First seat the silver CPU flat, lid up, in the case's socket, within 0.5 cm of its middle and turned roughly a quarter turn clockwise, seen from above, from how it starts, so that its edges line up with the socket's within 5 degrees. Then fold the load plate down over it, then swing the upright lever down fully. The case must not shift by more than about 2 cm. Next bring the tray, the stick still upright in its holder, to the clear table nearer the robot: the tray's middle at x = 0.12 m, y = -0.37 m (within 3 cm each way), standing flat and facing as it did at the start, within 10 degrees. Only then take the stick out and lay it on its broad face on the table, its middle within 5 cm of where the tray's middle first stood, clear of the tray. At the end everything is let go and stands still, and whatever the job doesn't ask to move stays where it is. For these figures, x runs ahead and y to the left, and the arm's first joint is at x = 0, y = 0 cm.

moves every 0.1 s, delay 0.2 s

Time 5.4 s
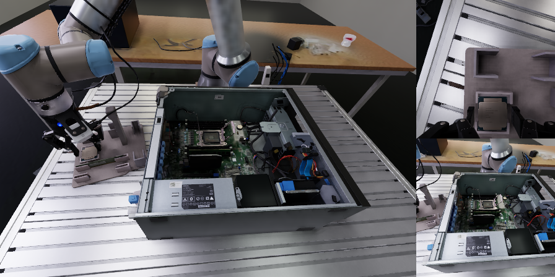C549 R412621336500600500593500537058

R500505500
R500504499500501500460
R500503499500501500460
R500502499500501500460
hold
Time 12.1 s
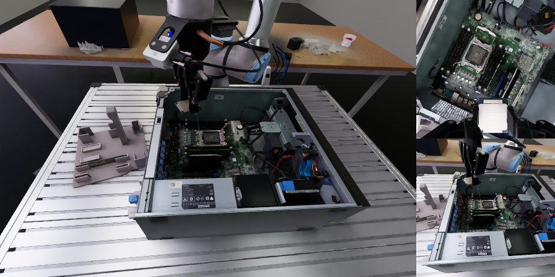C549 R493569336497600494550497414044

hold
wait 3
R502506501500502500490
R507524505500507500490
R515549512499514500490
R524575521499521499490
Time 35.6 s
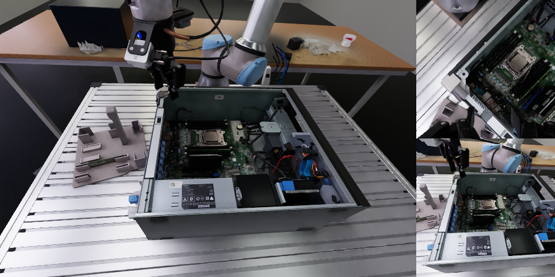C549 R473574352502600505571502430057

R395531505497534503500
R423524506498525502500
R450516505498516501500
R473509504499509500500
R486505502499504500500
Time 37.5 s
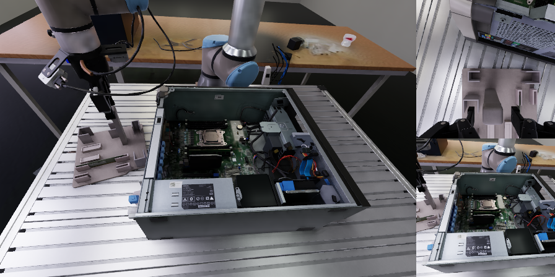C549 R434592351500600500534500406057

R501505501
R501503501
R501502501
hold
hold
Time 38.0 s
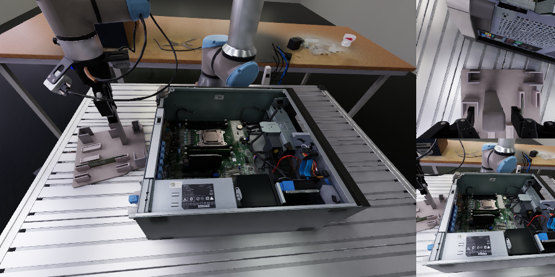C549 R434595351500600500534500406057

hold
hold
R500499500500500500460
R500499500500500500460
R500499500500500500460
hold
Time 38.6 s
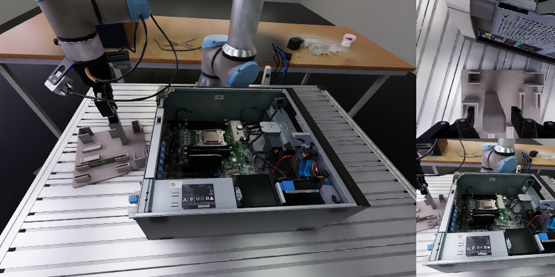C549 R435596352500600500534500406057

R499499500500500500460
R499499499500500500470
R499499499500500500470
R499499499500500500470
hold
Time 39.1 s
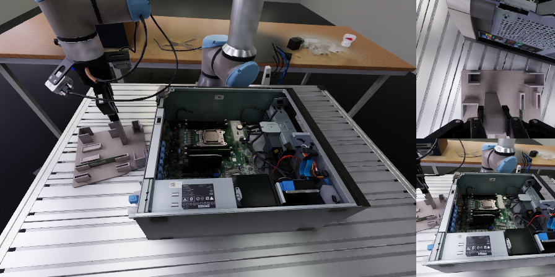C549 R435596352500600500534500406030

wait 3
R501495500
R501488500
R500482500
R500478500
R500482500
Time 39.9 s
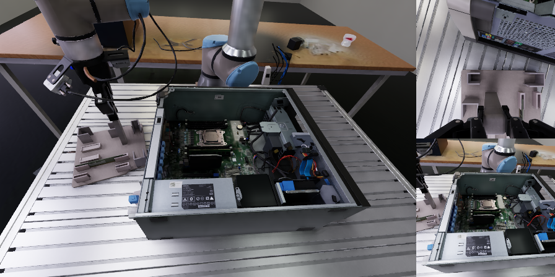C549 R435595351501600500534500406030

R500487500
R500492500
R500496500
R500498500
hold
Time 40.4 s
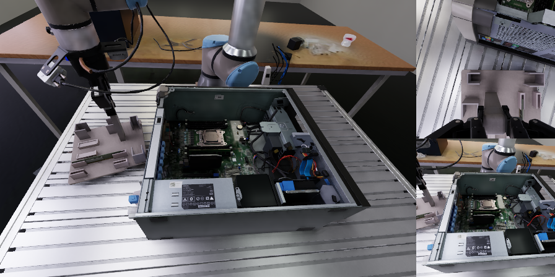C549 R435590351501600500534500406030

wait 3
R498501507
R492501526
R485501554
R481501584
R481503608
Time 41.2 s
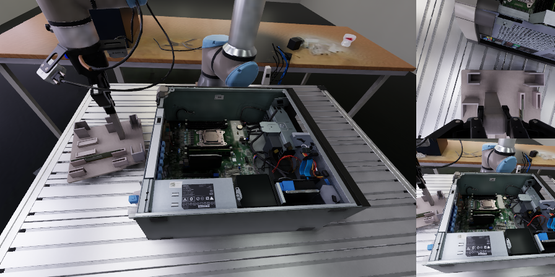C549 R434589353500600500534500406030

R487505624
R497508628
R506510621
R512511603
R514510577
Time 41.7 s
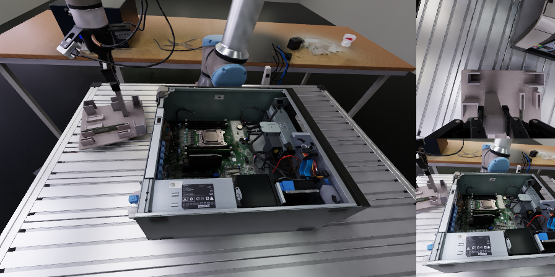C549 R428590389500600500534500406030

R511507550
R508505529
R505503515
R503502507
R502502503
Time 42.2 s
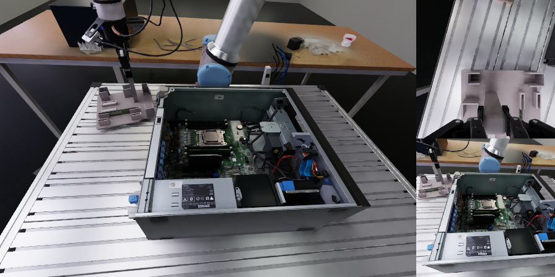C549 R431592407500600500534500406030

R502501501
hold
hold
hold
hold
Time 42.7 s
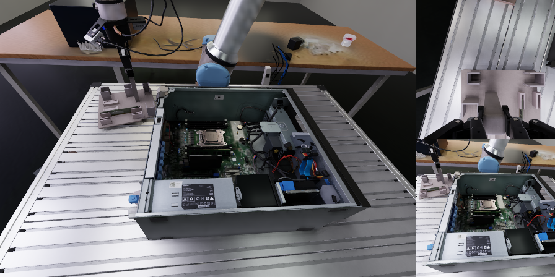C549 R432592408500600500534500406030

R500501500
R499502500
R499503500
R499504500
R499504500
R499504500
R500504500
R500504500
R500504500
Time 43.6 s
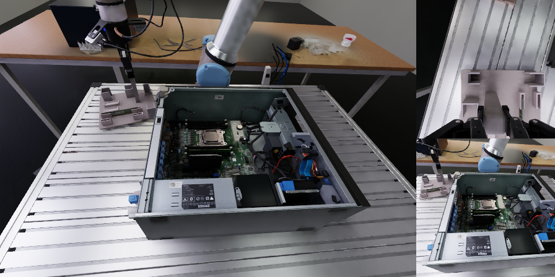C549 R432594408501600500534500406030

R499505500
R499504500
R499503500
R499502500
hold
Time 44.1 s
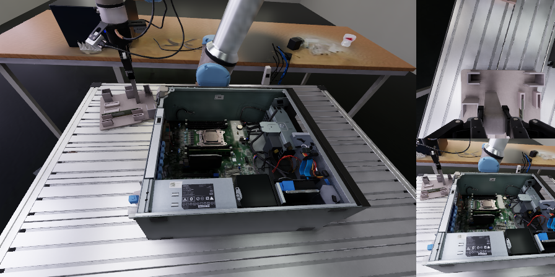C549 R432595408501600500534500406030

hold
hold
hold
hold
R500500500500500500520
R500499500500500500520
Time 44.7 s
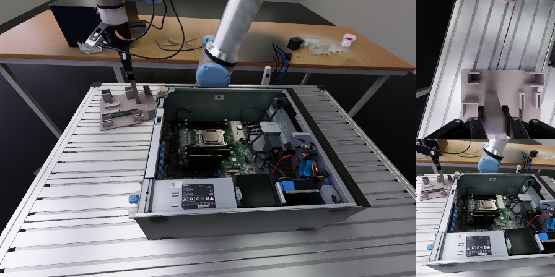C549 R432595408500600500534500406030

R495500498500500500520
R489501496500500500520
R484502494500500501516
R481502493
R480503492500500501469
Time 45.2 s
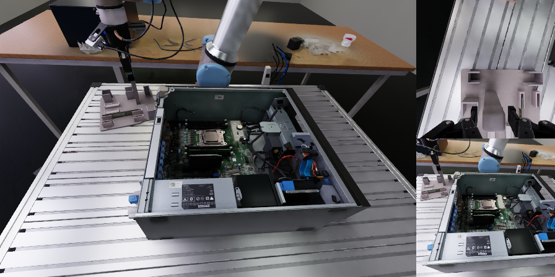C549 R431596407501600500534500406049

R480505490500500500469
R480506489500500500470
R482506489
R487508487500500500483
R491509485
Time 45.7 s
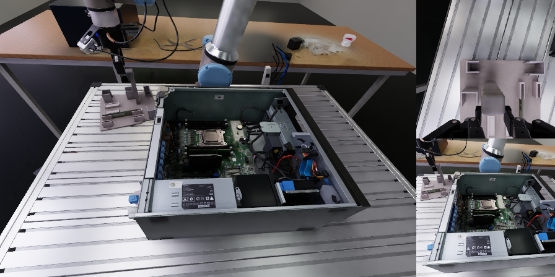C549 R425597405500600500534500406029

R495511483
R497511483
R498512482
R499513482
R500514481
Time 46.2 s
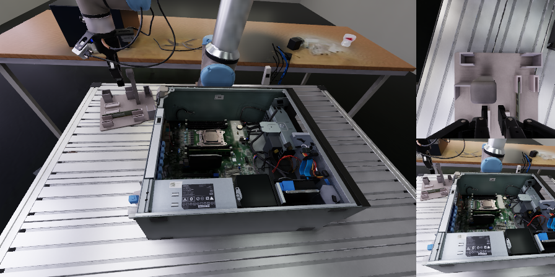C549 R423600400500600500534500406019

R501514483
R502515482
R502515482
R502515482
R501514483
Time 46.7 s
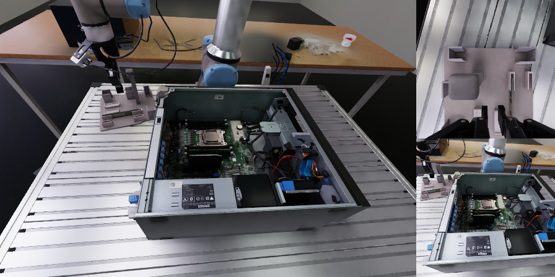C549 R423604395500600500534500406019

R501513484
R501512485
R501511486
R501510487
R501509488
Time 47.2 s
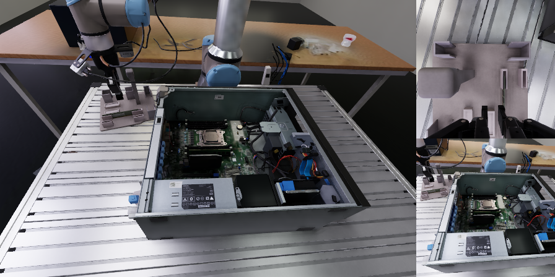C549 R423608390500600500534500406019

R501509490
R501507491
R501507493
R501507494
R501507495
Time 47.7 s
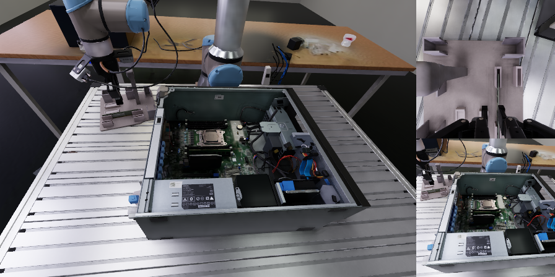C549 R423610387500600500534500406019

R501507496
R501507497
R501507497
R501506498
R501505498
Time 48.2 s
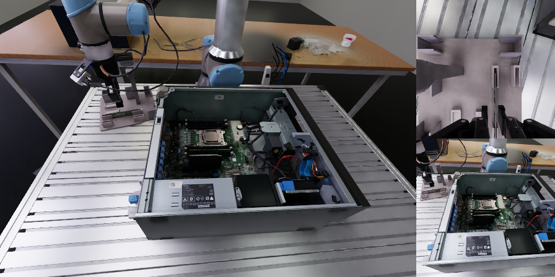C549 R423612385500600500534500406019

R500505498
R500505498
R500505498
R501504498
R501504498
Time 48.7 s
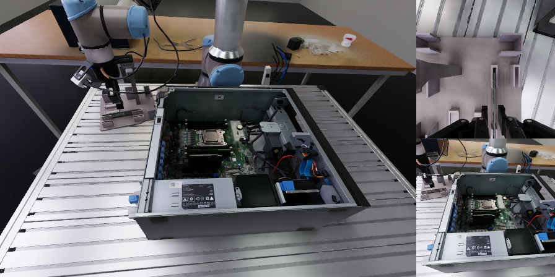C549 R423614385500600500534500406019

R501504498
R501504498
R501504498
R500504498500499500500
R500504499
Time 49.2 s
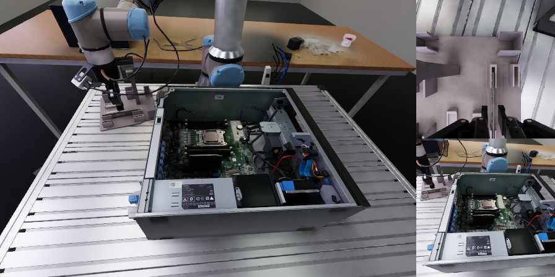C549 R423615384500600500534500406019

R500503499
R501502500
hold
hold
hold
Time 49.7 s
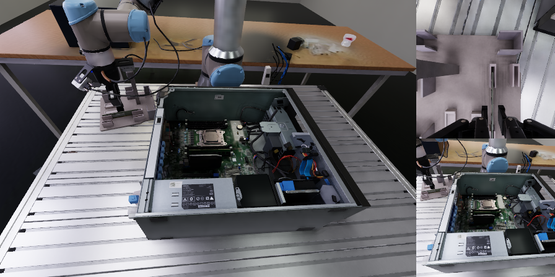C549 R423616384500600500535500406019

hold
R500503500
R500505499
R500507499
R500508499
R500508499
R500507500
R500506500
R499505500
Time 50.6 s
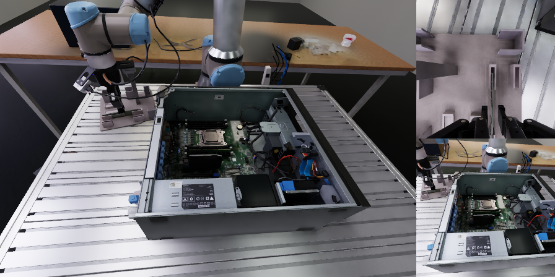C549 R423618383500600500535500406019

R499505500
R499505500
R500505500
R500505500
R500504500
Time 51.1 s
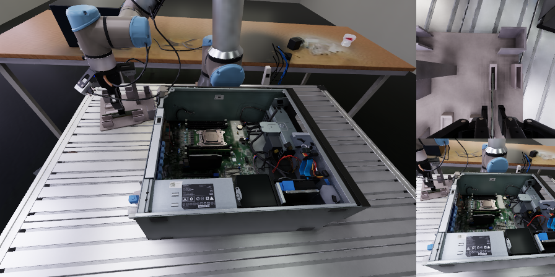C549 R423619383500600500535500406019

R500504500
R500504500
R500504500
R500504500
R500504500
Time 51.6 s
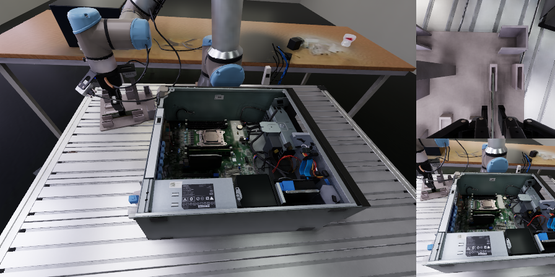C549 R423621383500600500535500406019

R500504500
R500504500
R499503500500500500480
R499502500500500500480
R499501500500500500480
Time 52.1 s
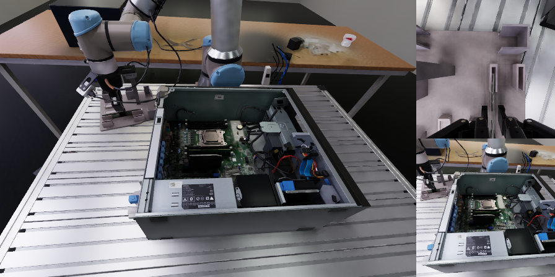C549 R424622383500600500535500406019

hold
R500500500500500500493
hold
hold
hold
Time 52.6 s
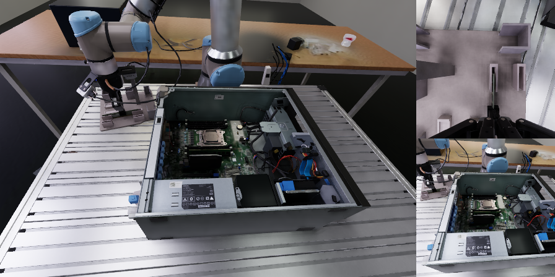C549 R424622383500600500536500407003

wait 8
R500494500
R500488500
R500482500
R498477499
R498475499
R498474499
R499474500
R499474500
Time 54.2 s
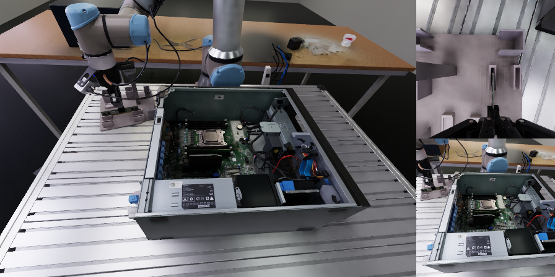C549 R424617383500600500535500406003

R499474500
R499474500
R499474500
R499474500
R498474500
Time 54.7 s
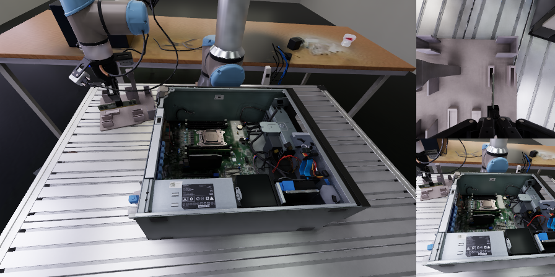C549 R424610383500600500535500406003

R498474500
R498480500
R499486500
R499492500
R499495500
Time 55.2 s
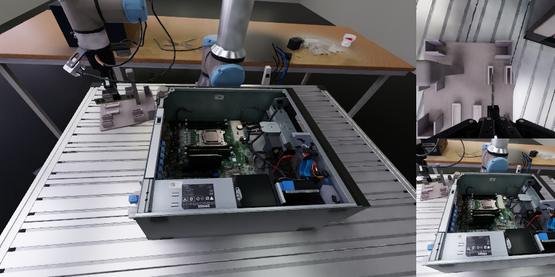C549 R424603383500600500535500406003

R499497500
R498498500
R499499500
hold
hold
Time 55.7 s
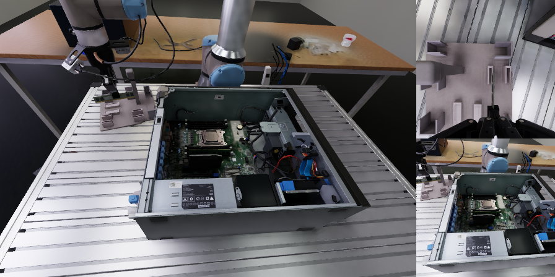C549 R424601383500600500535500406003

R499501498501501500497
R499503495503502498497
R499506489507504496497
R499510481512506494497
R500515473517508493497
R500519465522510493497
R501523457526510495497
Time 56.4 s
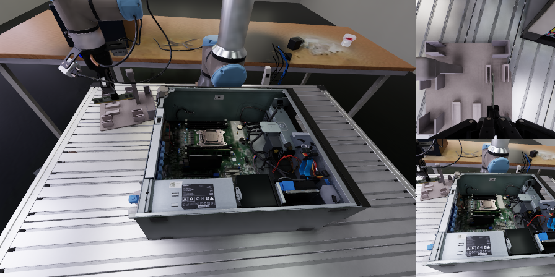C549 R423602381503600505533504406003

R502526449530510498497
R504528442533509502497
R506530437534507506497
R509532433533505511497
R511532433531503514497
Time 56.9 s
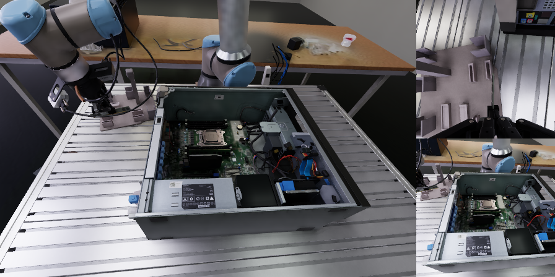C549 R423609368509595531524528407003

R514531435528501516497
R515528440524499517497
R514524449519498515497
R512519462514498512497
R509513475509498508497
